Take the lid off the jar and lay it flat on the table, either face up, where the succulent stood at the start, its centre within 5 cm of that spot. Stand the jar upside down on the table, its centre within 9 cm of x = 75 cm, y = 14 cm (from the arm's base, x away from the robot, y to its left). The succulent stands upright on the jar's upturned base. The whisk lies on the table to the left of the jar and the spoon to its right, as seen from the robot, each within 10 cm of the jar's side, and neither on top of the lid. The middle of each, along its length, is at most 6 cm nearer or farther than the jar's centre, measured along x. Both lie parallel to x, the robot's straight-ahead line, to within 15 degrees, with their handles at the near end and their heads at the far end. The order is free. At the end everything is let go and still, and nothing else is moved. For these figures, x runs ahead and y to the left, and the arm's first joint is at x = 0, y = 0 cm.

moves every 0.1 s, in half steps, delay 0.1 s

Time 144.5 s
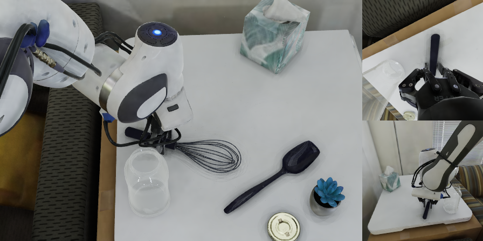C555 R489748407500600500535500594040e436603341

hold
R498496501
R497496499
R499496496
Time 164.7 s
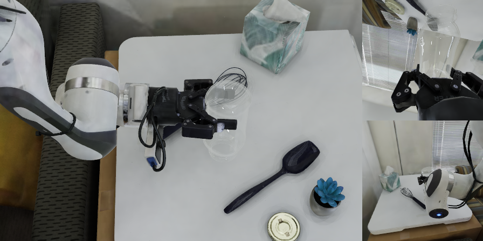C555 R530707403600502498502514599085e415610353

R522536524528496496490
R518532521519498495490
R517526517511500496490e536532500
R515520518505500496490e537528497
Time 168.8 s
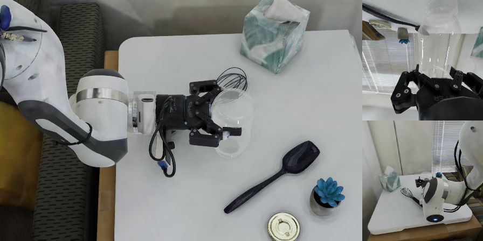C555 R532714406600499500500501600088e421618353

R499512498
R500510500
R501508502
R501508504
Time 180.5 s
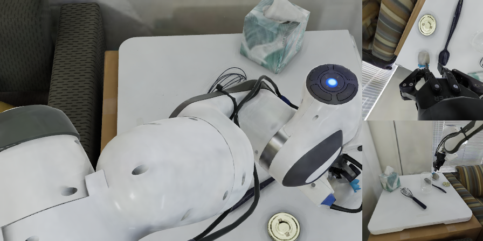C555 R566715380521596517438500578026e469609301

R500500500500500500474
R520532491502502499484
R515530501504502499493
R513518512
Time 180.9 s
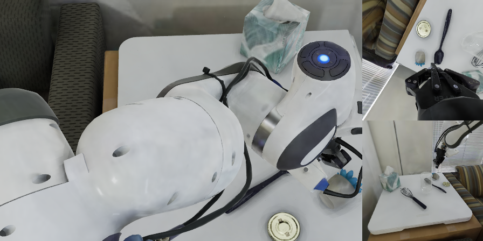C555 R565713378520597515437501578000e467604301

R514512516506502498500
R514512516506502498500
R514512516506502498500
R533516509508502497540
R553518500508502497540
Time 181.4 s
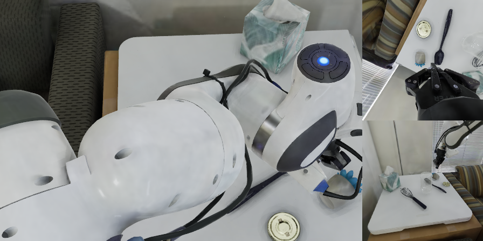C555 R565714379520597515437501578003e468606301

R570542487508504497540
R580564479507504495540
R575586483509504495540
R568600488509502495540
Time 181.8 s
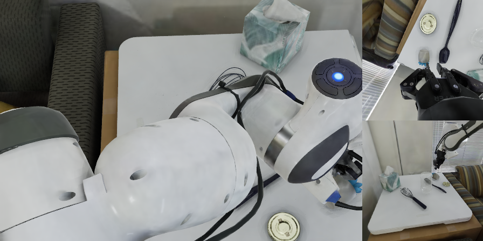C555 R573720376522596517439500580040e471614300

R556602501508502493540
R548598508506502493538
R542584516504500494529
R540574522502500493520
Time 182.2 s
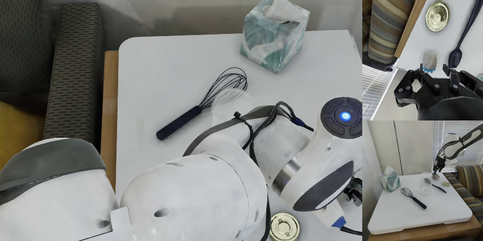C555 R578735374523595520441497580077e473627301

R536560523500500494511
R534554522
R529544515
R525538510
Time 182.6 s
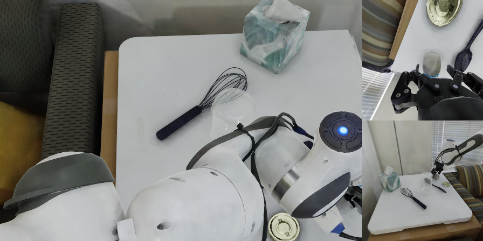C555 R581743377524595521441497581088e473639304

R519524506
R514514503
R510506503
R507502502
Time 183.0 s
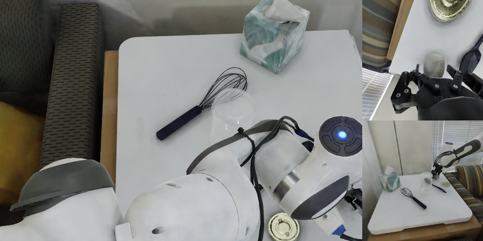C555 R583746378526594521441498581088e472645307

hold
hold
hold
hold
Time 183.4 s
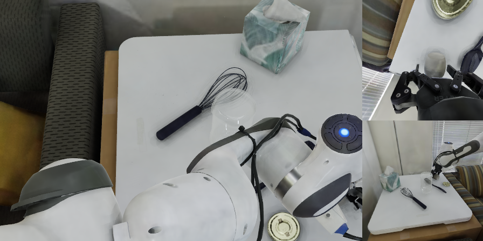C555 R584746378526595520441499580088e471647308

hold
hold
hold
hold
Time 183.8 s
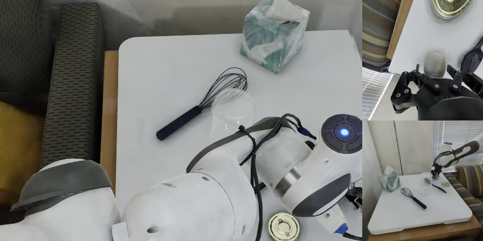C555 R584747378525595520441499580088e471648308

hold
hold
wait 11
R497498499500500500460
R497498499500500500460
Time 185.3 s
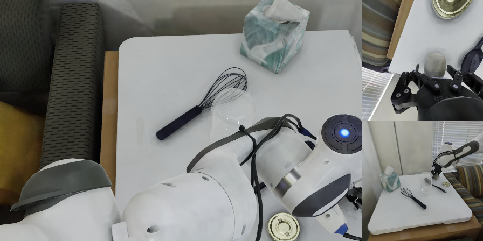C555 R584746378525595520441499580085e471648308

R497500499500500500460
R497500499502500499460
R498500501502500499460
R498500501503500501460
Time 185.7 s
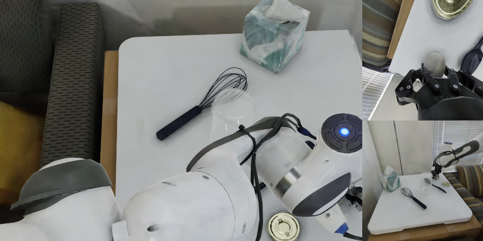C555 R584746378525595520440499580061e471647308

R500500500503500501460
R500500500503500501460
hold
hold
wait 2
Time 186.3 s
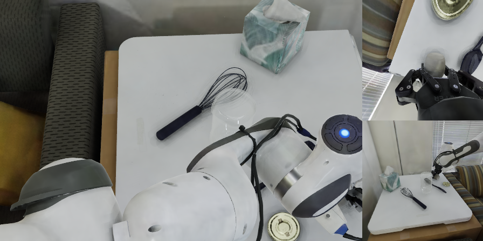C555 R584746378525595520441498580061e471647307

R501480502500500500490
R501460502497500499490
R495424504487508494490
R489392504475516490490
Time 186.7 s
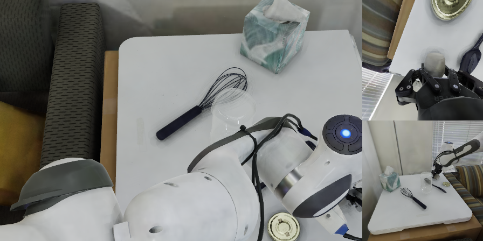C555 R584744378525595521441498580061e471642308

R479364506465526479490
R470348505457534469490
R458346503457538458490
R452346498461540451490
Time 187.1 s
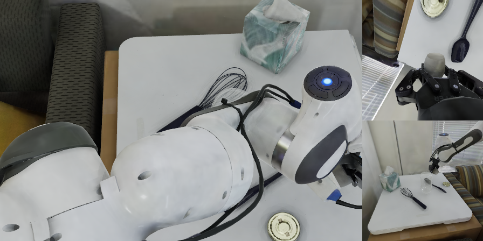C555 R582726382538592503451517586061e468626313

R449350495469540443490
R447354494475538439490e387364586
R445358501484532433490e377382583
R440360511491528429490
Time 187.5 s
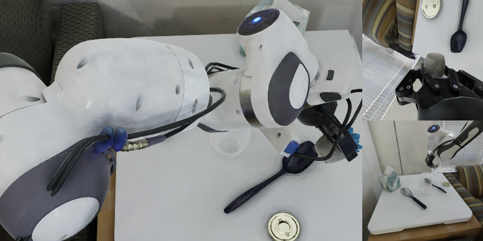C555 R575707383560578482475540588061e456608325

R433362527500522425490
R430368534506518423490
R423372541510512424490
R419372551514508422490
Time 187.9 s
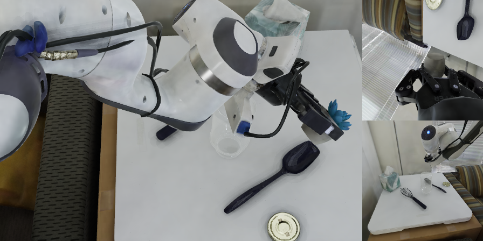C555 R567692384581553474500545589061e439598335

R410380563520502422490
R403384572523498423490
R394402582527492424490
R386414591530488425490
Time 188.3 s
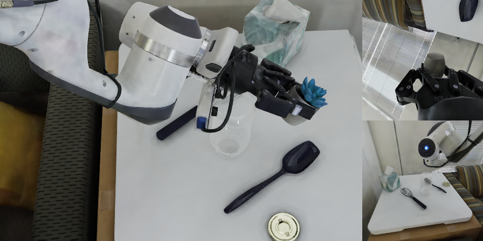C555 R554680389593525474517534593061e424594341

R386444595531484429490
R387470599533480433490
R407502596530478438490
R427524593528478443490
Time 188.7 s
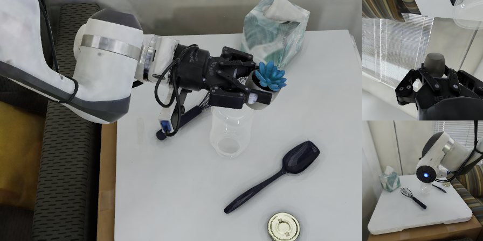C555 R537679395598502478521515596061e412597347

R454532585523478451490
R472532581518478457490
R487522579515480465490
R493512579511482472490e503572526
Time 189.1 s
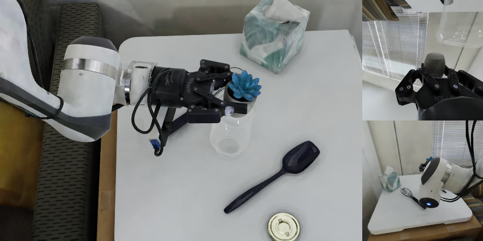C555 R531689396598488481519505598061e408607353

R493502579510484479490e507554519
R492496577508484482490
R493490575508486486490
R494488570508486486490
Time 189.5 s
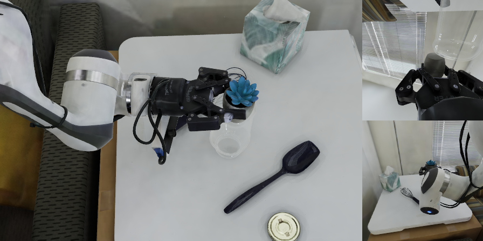C555 R531692397597485483518503598061e408612355

R493484569506486487490
R491482569506486487490
R491482569506488487490
R491480569506488487490
R491480567506488487490
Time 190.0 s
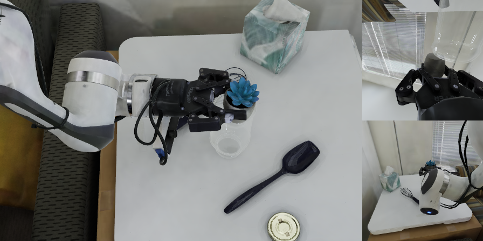C555 R531692397597485483518503598061e409613355

R492484560507488489490
R496488546505492492490
R500490528504496494490
R501492515
